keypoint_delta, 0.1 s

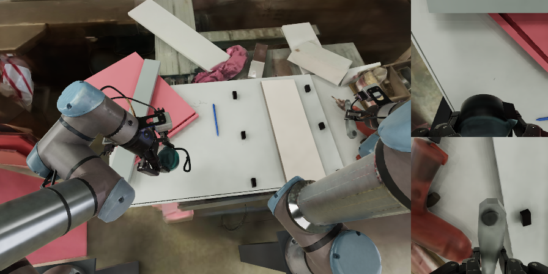R 559 670 417, 7 86 51, -99 0 14, 27. L -63 650 238, 52 85 -7, 13 0 99, 70. Camera 772, 6 90 43, 100 -7 0

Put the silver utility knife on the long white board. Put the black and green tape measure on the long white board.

R500491500473500504527501497 L500500500495500461505500539
